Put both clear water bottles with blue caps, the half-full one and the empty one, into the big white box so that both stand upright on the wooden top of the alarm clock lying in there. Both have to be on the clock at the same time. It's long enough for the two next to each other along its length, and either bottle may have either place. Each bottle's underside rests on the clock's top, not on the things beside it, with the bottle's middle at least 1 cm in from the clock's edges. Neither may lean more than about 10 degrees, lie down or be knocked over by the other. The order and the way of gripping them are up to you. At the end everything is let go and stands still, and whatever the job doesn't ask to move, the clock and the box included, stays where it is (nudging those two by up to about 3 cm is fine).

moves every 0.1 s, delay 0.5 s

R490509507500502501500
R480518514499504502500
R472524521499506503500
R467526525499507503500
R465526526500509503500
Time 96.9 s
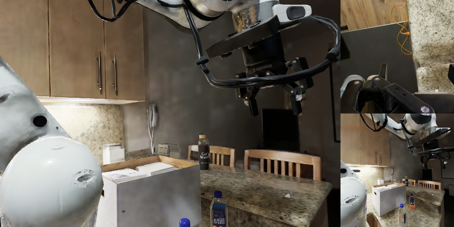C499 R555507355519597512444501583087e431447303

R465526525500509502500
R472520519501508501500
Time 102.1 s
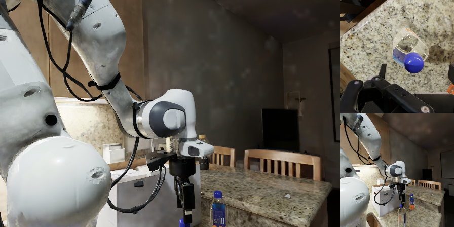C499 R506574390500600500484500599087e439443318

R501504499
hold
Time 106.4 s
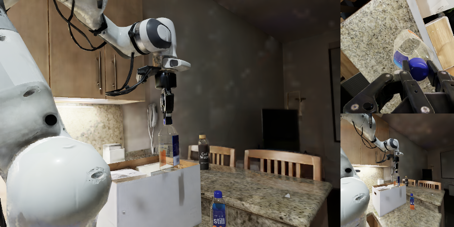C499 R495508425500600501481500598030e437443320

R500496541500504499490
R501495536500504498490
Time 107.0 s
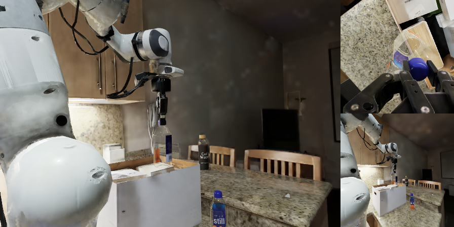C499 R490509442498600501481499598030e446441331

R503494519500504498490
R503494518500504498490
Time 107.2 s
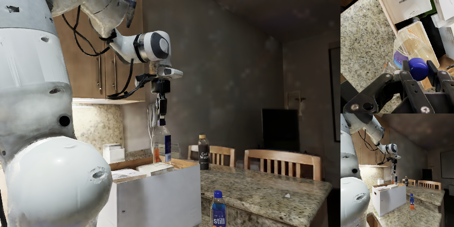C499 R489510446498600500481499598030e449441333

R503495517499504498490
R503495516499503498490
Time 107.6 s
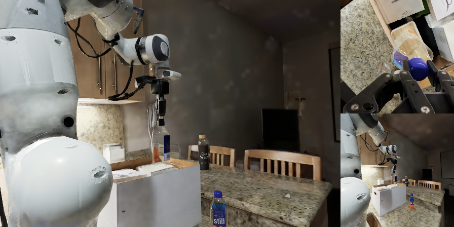C499 R488510452498600500481499598030e453442337

R504494507499503498490
R504494505499503497490
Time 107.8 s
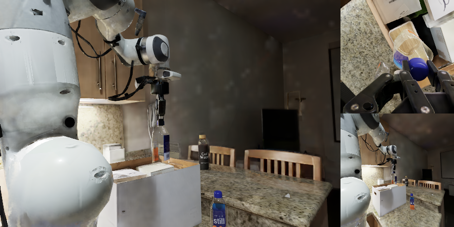C499 R488510454498600501481499598030e454442339

R504494504499504497490
R504494504499504498490
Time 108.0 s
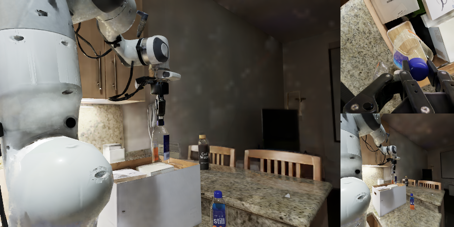C499 R488510455498600501481499598030e455442340

R502495503499503499490
R502497501
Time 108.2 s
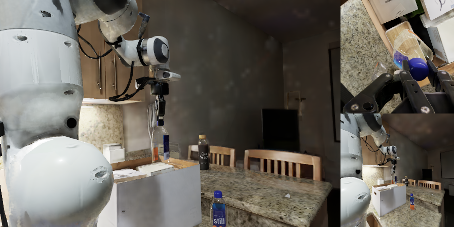C499 R487510456498600501481499598030e456442341

R502499500
hold
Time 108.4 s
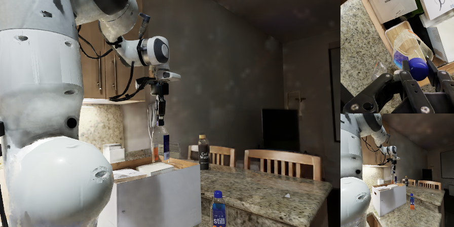C499 R488510457498600501481499598030e456442341

hold
hold
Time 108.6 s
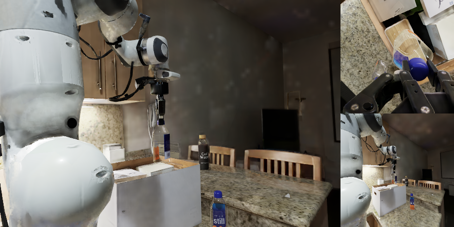C499 R488509457499600501483499599030e456443341

hold
hold
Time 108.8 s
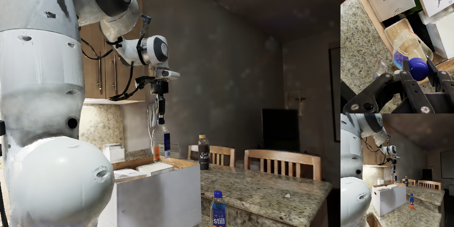C499 R488509458500600500484500599030e457443342

hold
hold
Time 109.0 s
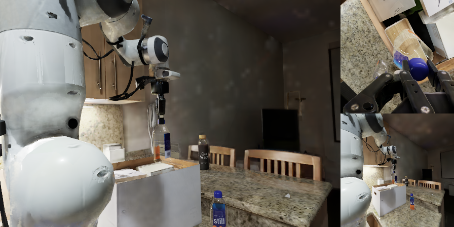C499 R488509458500600500484500599030e457443342

hold
hold
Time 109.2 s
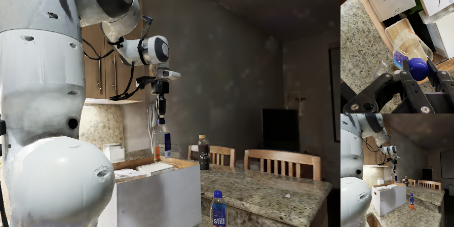C499 R489509458499600500484500599030e457443342

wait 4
R500514498
R500529498
R500538498
R500547499
R500549500
R500547501
R501535501
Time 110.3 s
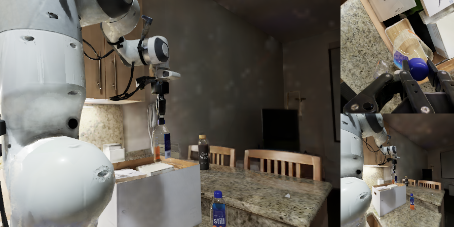C499 R488510457499600499484501599030e457443342

R501529501
R501525502
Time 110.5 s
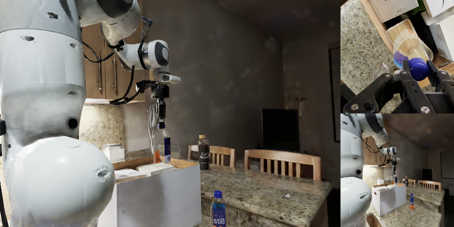C499 R488515457499600498485501599030e457443342

R501523502
R501522502
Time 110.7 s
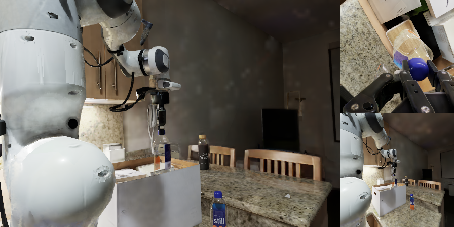C499 R488521457499600498484502599030e457443342

R501520502
R502518503
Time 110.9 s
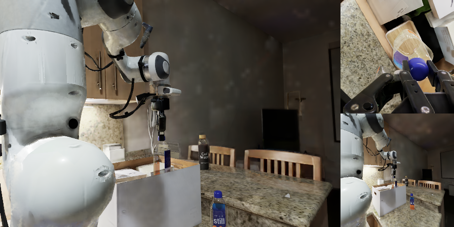C499 R488526456499600498484502599030e458443343

R502517503
R502516503
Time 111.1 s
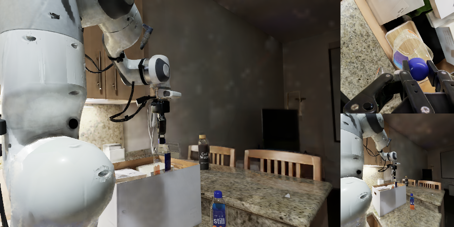C499 R488529456499600498485501599030e458443343

R502516503
R501514503
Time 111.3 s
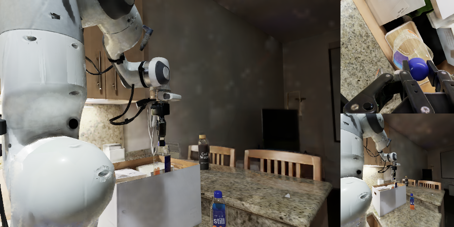C499 R488532456499600498484501599030e458443343

R501511503
R501509503
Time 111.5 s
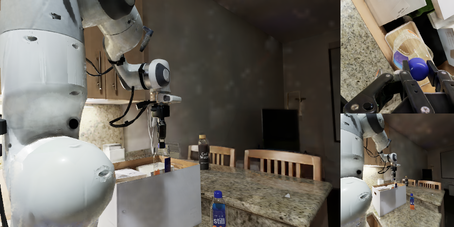C499 R488533456499600498484501599030e458443343

R501507503
R502507503
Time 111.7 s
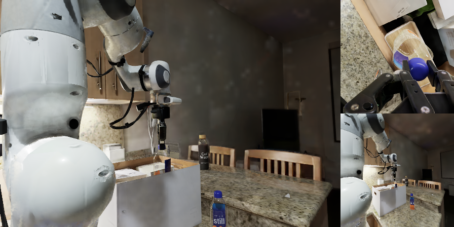C499 R488535456498600498484501599030e458443344

R501506502
R501506500
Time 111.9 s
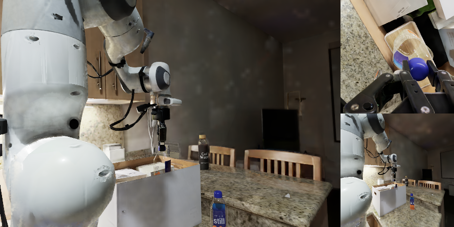C499 R488536456498600498484501599030e459443344

R500506499
R500506498
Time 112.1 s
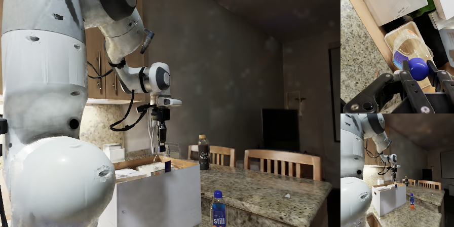C499 R488536456499600499484501599030e459443344

R500506498
R500505498
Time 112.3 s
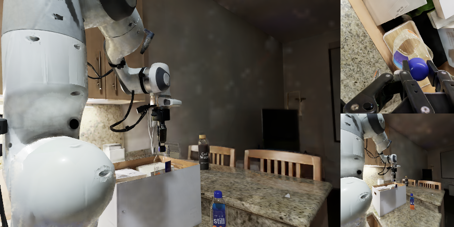C499 R488537457499600500484500599030e459443344

R500504498500500500540
R500502498500500500540
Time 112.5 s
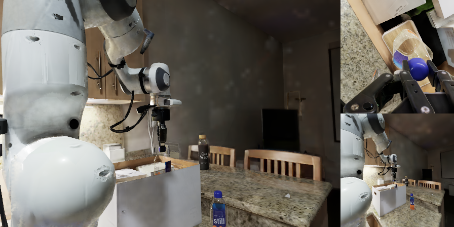C499 R488537457499600500484500599030e459443344

R500500498500500500540
R499498497499500500540
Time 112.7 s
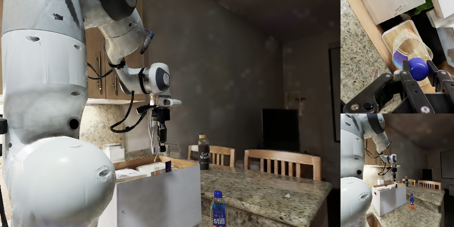C499 R488537457499600500484500599030e459443344

R504473496499500500540
R508450495499500500532
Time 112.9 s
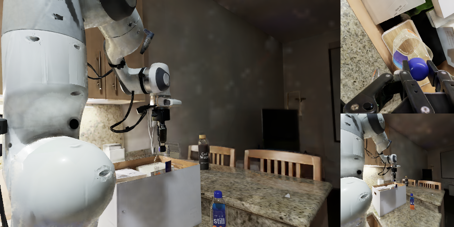C499 R488537457500600500484500599030e459443344

R522455490499500500524
R532468485499499500515
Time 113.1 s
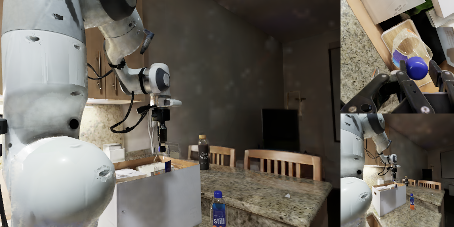C499 R489537457500600501484499599042e459443344

R540488482498498501507
R531498484497498502500
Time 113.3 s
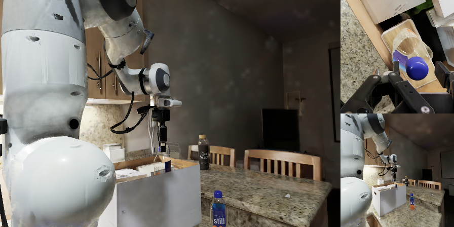C499 R489537457500600501484499599059e459443344

R531507484497497503500
R531512485497497503500
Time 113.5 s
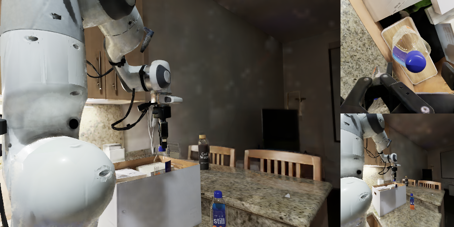C499 R491532458501600501485499599076e458443343

R536517484497497502500
R530515488498497502500
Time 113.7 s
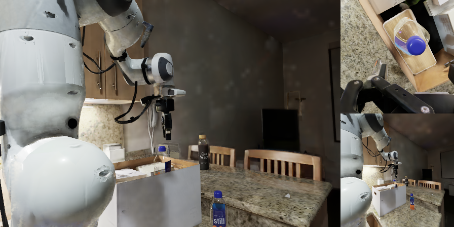C499 R496527456502600503486498599088e458443342

R532516489499497502500
R534516490499497501500
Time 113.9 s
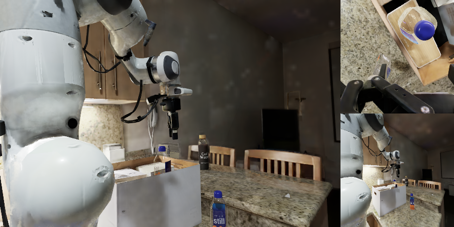C499 R502527454502600503487498599088e459443341

R539518488499497501500
R532515490
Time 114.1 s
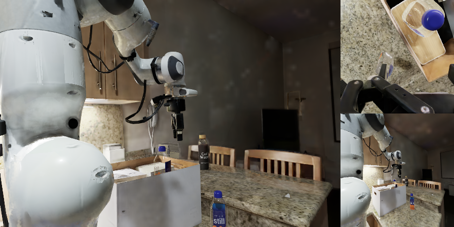C499 R507528452501600501486499599088e460443342

R533516490500497502500
R534517490500497501500
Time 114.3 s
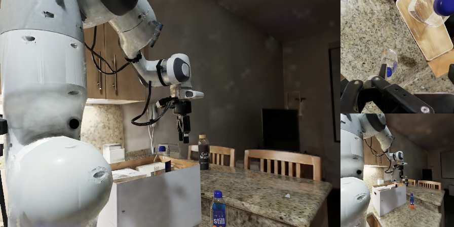C499 R512531450501600501486500599088e462443342

R538519489
R531516491
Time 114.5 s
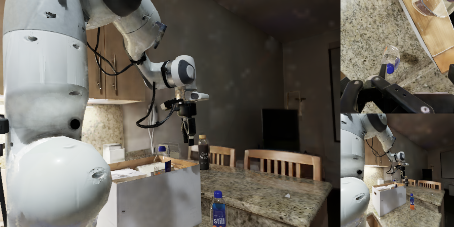C499 R517533449501600500486500599088e463443343

R527523492500497502500
R525529494500497502500
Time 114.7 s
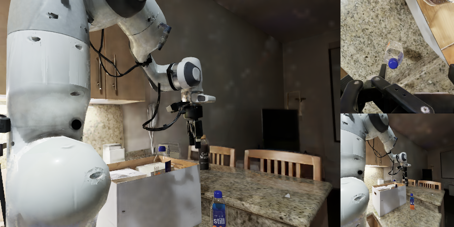C499 R523536447501600500486500599088e465444344

R525534494
R520530494
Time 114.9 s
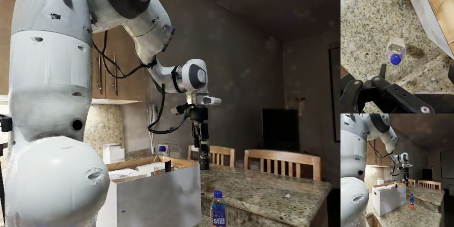C499 R528538445501600500486500599088e467444345

R513529496
R507526498
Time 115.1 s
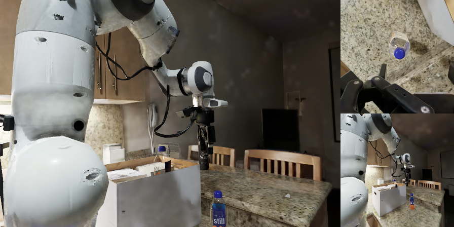C499 R533541444501600500486500599088e470445345

R503523499
R501520498
